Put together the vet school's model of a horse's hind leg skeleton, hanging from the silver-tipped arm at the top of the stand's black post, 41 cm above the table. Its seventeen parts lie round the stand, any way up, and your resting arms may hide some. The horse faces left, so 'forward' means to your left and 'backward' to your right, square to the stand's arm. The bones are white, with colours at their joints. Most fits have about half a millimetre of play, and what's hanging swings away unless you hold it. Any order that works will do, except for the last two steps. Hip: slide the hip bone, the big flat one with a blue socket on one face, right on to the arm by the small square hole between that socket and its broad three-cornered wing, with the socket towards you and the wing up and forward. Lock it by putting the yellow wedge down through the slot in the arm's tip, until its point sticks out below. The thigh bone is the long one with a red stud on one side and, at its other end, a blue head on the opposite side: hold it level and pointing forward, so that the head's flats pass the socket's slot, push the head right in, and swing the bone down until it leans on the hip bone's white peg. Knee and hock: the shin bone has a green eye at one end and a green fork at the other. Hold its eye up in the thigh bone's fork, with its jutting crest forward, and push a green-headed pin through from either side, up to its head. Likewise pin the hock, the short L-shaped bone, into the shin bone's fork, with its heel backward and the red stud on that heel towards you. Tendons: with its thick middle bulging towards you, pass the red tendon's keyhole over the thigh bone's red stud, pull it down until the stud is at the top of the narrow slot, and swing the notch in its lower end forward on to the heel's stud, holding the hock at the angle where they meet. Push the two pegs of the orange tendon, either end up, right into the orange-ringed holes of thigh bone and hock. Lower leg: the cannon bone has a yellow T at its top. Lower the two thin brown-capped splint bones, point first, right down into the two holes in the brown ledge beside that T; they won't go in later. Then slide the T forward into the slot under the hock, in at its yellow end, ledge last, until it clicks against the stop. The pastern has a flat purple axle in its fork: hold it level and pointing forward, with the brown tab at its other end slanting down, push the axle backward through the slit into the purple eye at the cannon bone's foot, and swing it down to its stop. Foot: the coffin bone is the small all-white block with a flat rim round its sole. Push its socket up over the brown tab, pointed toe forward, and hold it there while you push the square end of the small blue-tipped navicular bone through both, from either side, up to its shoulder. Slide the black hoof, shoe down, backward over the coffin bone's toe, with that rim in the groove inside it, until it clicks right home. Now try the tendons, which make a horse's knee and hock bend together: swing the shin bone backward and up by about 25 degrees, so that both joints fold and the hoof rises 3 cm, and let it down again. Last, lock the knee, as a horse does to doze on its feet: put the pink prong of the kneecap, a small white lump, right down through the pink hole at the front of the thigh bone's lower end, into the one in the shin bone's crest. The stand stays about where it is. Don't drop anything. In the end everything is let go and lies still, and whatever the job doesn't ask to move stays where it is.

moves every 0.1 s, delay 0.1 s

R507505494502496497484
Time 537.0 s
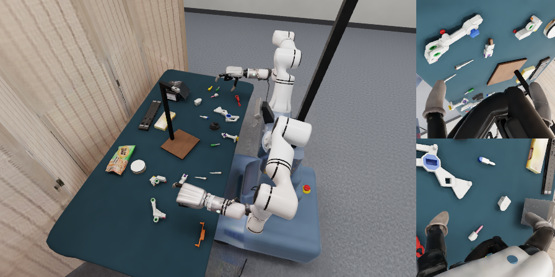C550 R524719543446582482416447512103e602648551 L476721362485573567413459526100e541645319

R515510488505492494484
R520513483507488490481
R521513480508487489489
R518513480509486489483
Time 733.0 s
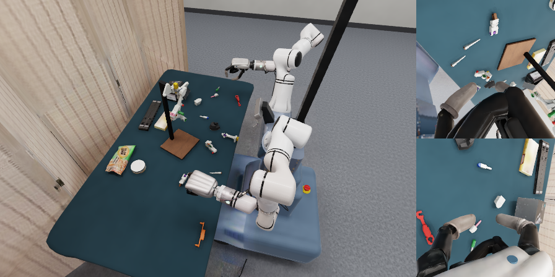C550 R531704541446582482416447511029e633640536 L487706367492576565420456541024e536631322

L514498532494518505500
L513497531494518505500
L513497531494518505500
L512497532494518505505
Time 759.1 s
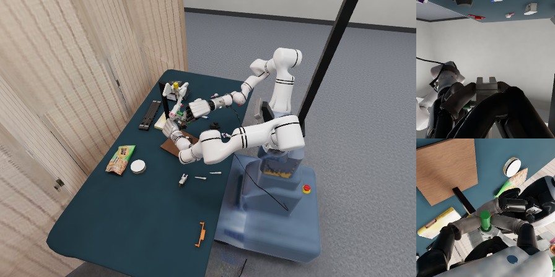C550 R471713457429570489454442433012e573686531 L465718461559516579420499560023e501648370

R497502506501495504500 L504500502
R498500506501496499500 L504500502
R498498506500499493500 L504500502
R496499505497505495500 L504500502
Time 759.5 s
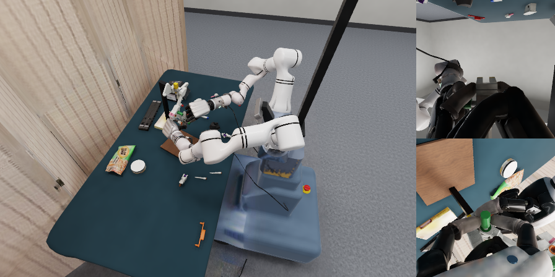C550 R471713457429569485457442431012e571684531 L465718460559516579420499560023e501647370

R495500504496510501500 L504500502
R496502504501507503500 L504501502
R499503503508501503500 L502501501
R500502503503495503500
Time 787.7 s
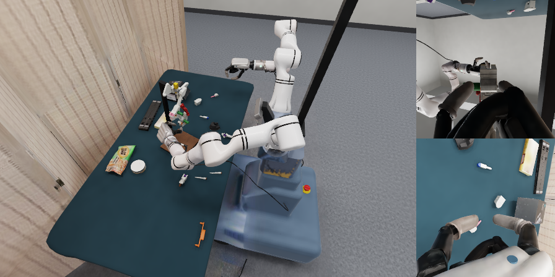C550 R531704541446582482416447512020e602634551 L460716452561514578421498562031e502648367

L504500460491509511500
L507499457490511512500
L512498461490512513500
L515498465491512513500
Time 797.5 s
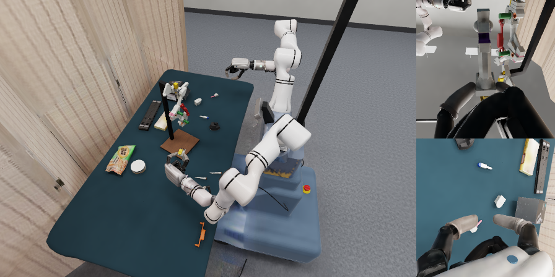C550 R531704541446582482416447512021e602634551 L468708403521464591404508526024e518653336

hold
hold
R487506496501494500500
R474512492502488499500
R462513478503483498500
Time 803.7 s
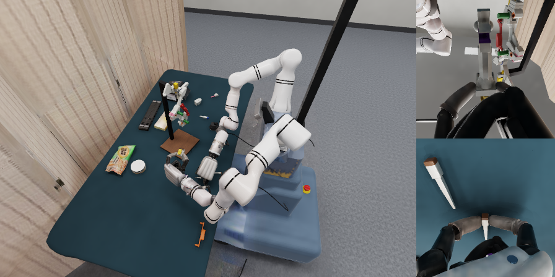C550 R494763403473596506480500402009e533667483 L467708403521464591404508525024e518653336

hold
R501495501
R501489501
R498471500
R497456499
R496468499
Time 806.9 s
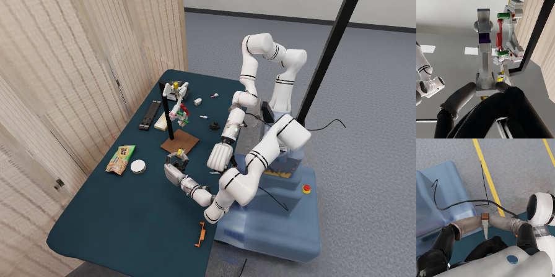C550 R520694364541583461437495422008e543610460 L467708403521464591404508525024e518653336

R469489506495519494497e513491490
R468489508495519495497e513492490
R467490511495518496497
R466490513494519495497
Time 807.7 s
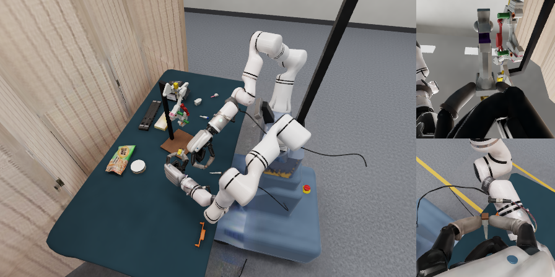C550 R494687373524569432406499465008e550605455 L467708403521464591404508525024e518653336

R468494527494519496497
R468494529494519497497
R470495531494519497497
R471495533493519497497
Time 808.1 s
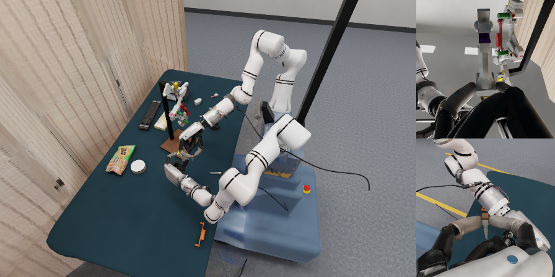C550 R481685384508562422400502491008e551604455 L467708403521464591404508525024e518653336

R473496535493518497497
R473497537493519497497
R476498535494517497497
R481499530495515498497
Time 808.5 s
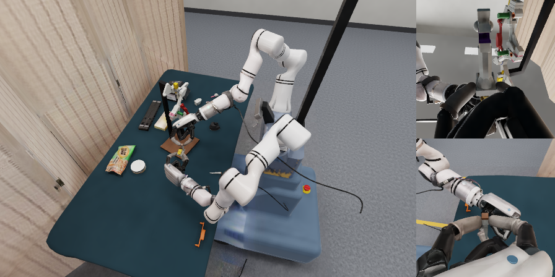C550 R471684398490555417402507516008e551604455 L467708403521464591404508525024e518653336

R490504519497508499497
R498510508499503500497e492506504
R502513503
R502511502
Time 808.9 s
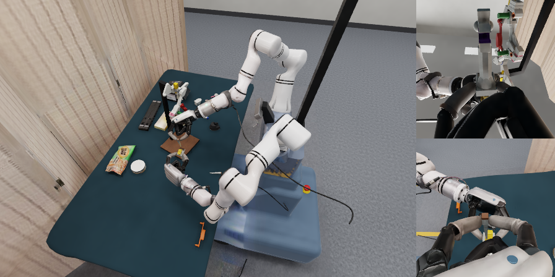C550 R467686404482552416404509526008e549605456 L467708403521464591404508525024e518653336

R500507502
R501505501
R500502501
hold
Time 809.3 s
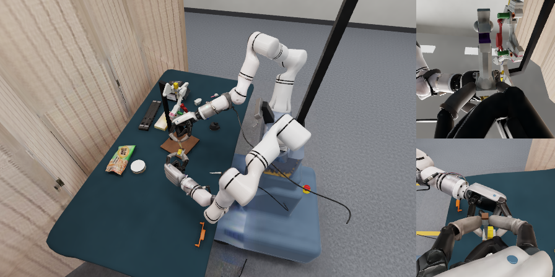C550 R468689405482552416404509526008e548607456 L467708403521464591404508525024e518653336

hold
hold
R500504501500500499497
R501506501500501498497
R501507501
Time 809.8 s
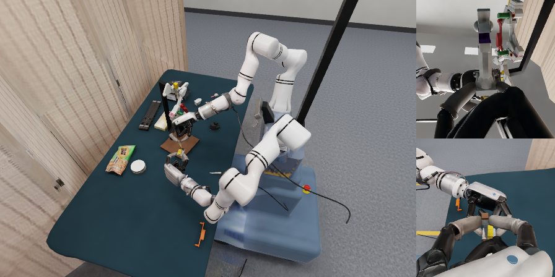C550 R468690405482552417404510526008e547607456 L467708403521464591404508525024e518653336

R501506501499501499497
R501505501
R500505501
R500505500
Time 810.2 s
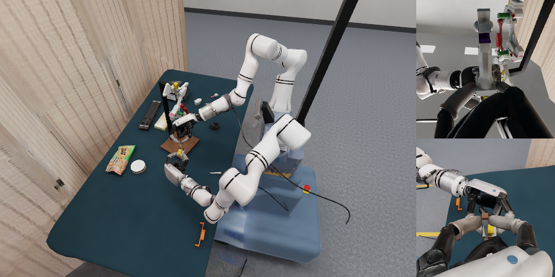C550 R468692406482552416404511527008e546609456 L467708403521464591404508525024e518653336

R500504500
R501504501
R501504501
R501505501
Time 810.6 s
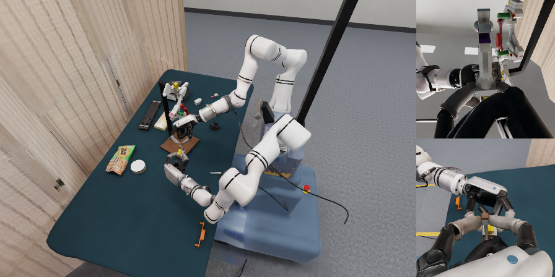C550 R468694406482552416404511527008e546610456 L467708403521464591404508525024e518653336

R500504501
R500502501
hold
hold
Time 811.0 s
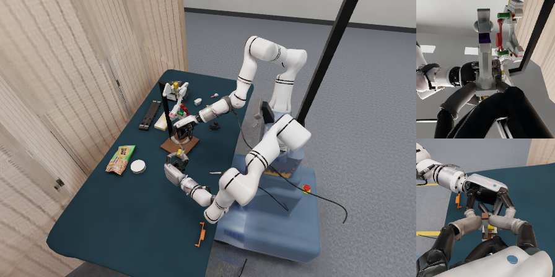C550 R468695406482552416404511527008e545611456 L467708403521464591404508525024e518653336

hold
R500503500
R501506501
R501508501
R501508501
R501505501
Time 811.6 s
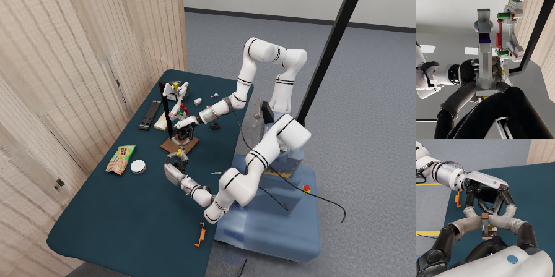C550 R469697406482552416404511527008e544612455 L467708403521464591404508525024e518653336

R501505501
R501506501
R501506501
R501505500
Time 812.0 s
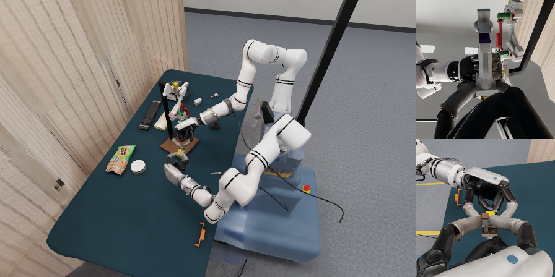C550 R469699407482552416404511527008e544614455 L467708403521464591404508525024e518653336

R501506500
R501505500
hold
hold
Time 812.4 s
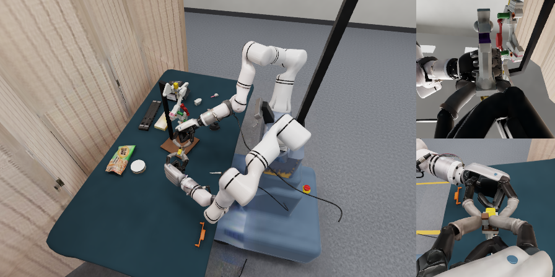C550 R469701407482552416404511527008e543615455 L467708403521464591404508525024e518653336

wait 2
R500500500501500500519
R500500500501500500519
R500499500500500500513
R500499500500500500505
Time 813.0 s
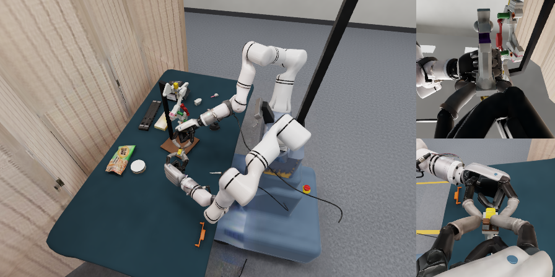C550 R469701407482552416404511527013e543615455 L467708403521464591404508525024e518653336

hold
hold
R501496505
R502493510
R503487519
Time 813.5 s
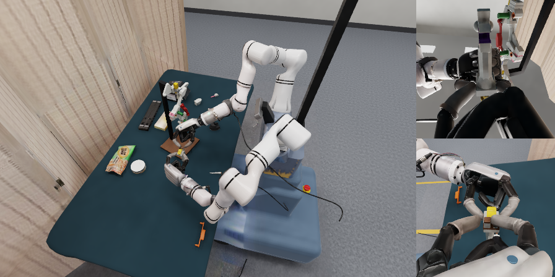C550 R470701408482552417404511527014e543614456 L467708403521464591404508525024e518653336

R503483527
R501488519
R499495506
hold
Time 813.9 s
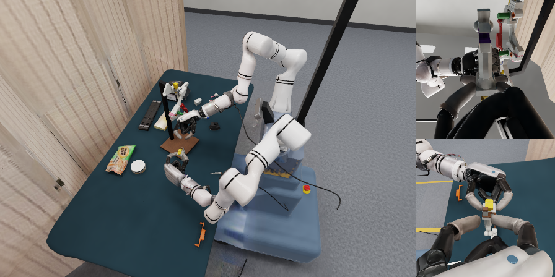C550 R471696415482552417404511527014e543608461 L467708403521464591404508525024e518653336

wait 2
R499488492500497502500
R498475484500494504500
R497476485500495505500
R497476486500495505500
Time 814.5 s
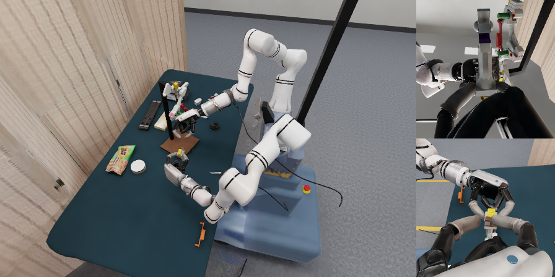C550 R471691412484552416403508523014e545606462 L467708403521464591404508525024e518653336

R498473485501494505500
R496464482501494507500
R498477488500496505500
R499477488500496505500
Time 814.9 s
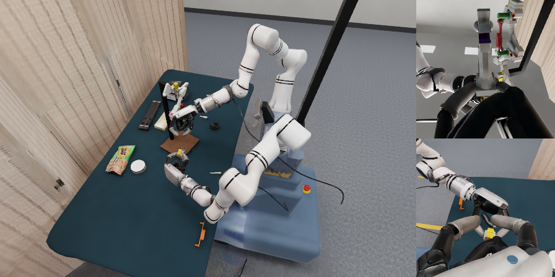C550 R470681407486552416401501516014e547602462 L467708403521464591404508525024e518653336

R499472487502495506500
R498463483502493508500
R498476489501496505500e503493507
R497471488503494508500 L506487499499504503490
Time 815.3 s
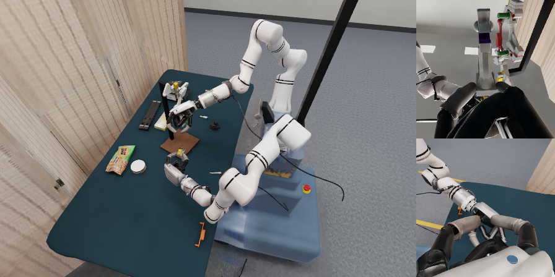C550 R469669401488552416401492509014e551598464 L467708403521464591404508525024e518652335

R495458484504492511500 L513475499497508506490
R492451485507491514500 L518464497496511508490
R492459489510491514500 L521460496495512509490
R490473495511492512500 L521462494496512510490
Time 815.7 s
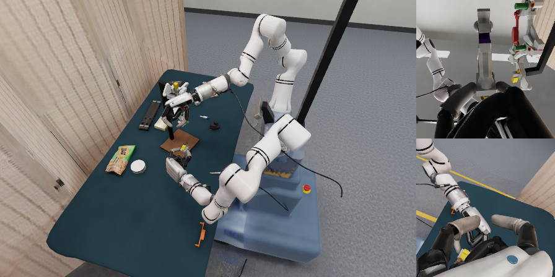C550 R467654395489558419403476496014e553595466 L473698402534470589407502536024e518644334

R488481499511493512500 L520466494496512509490
R492491501508496508500 L514479495497508506490
R490497505509496507505 L514482494497509507490
R487500507513495509505 L520481492496512508490
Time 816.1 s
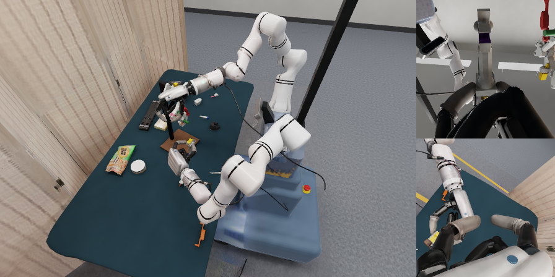C550 R463648395487567427408464484015e553594468 L480686400549479584413493549024e520633334

R483505512515495511500 L522481489495513510490
R484511513516495510500 L523485488495513510490
R484518515517495508500 L520491489496512508490
R485520515517495508500 L517493490497511507490
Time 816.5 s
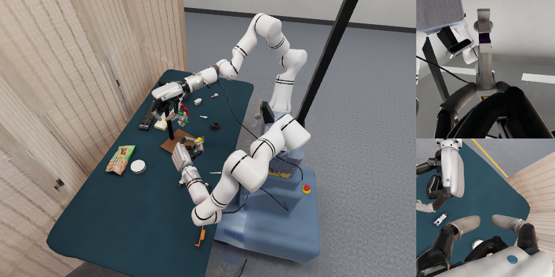C550 R457650399481578441416456469015e550596469 L489679396565491575425487564024e521628334

R487526517517495508500 L510497494498506504490
R489530518517495507500 L503498498
R491532519517494506500
R493532519517494506500
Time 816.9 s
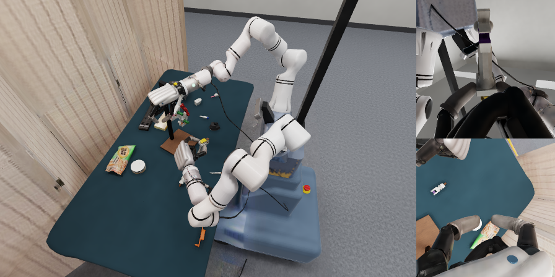C550 R452660405476588459423457452015e545600471 L492678394571496570430484570024e521627334

R496522513511496504500
R498522512510496503500
R499527515512495504500
R500527514511496502500
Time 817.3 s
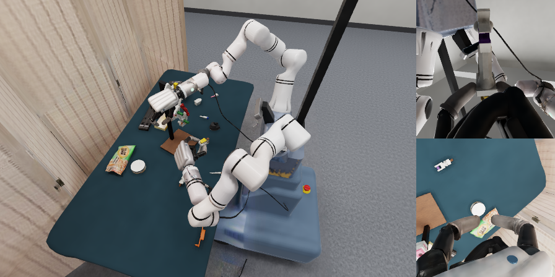C550 R450669411472592474430462440015e542603473 L492678394571496570430484570024e521627334

R502528513510495502500
R503530514512494503500e491510508
R504531515511495502500
R508529512510494501500
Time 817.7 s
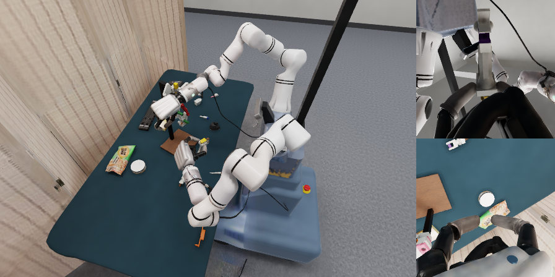C550 R451681417470594487436470429015e539607475 L492678394571496570430484570024e521627334

R510531513511493501500
R510533514511493501500
R512532513510493501505
R515532512510493501505
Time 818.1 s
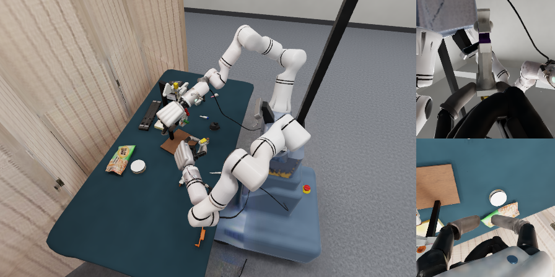C550 R454692422469595498443480420016e537610476 L492678394571496570430484570024e521627334

R516534512510493500500
R510521508506495500500
R512520507505495500500
R516525507507493501500
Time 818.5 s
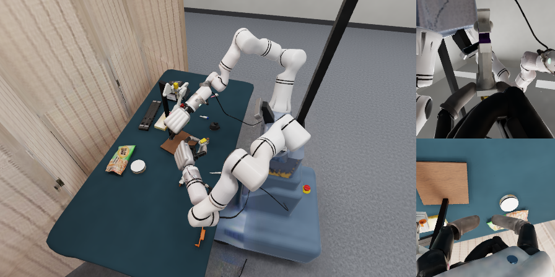C550 R460703426468594506451489414016e535613476 L492678394571496570430485570024e521627334

R522533509508492499500
R514521506505495499500
R515519504504495500500
R520523503505493500500
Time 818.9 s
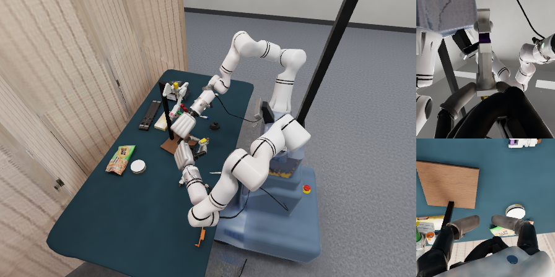C550 R466712428467594511459496409016e534616475 L492678394571496570430485570024e521627334

R527530505506492498500
R517519503504495499500
R518518501503495499500
R523521499503494499500
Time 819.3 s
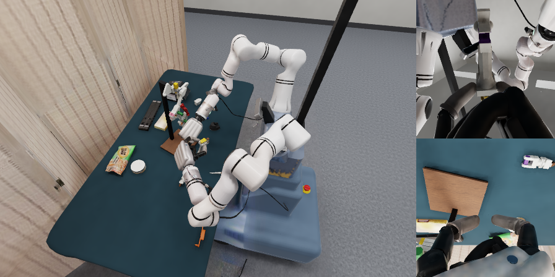C550 R474721429466593514467503406016e533619474 L492678394571496570430485570024e521627334

R530527500504493498500
R519517500503495499500
R519515498502496499500
R524517495501494499500
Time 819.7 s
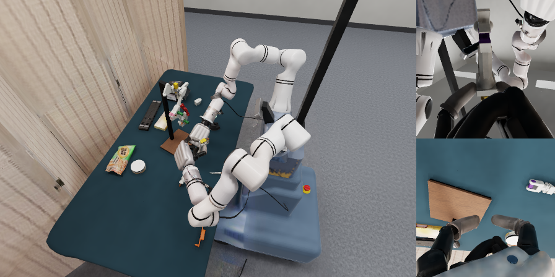C550 R483728429466593516475507403017e532623473 L492678394571496570430485570024e521627334

R532523493501493497500e497514498
R520514495501496499500
R521512492500496498500
R525513488499495498500
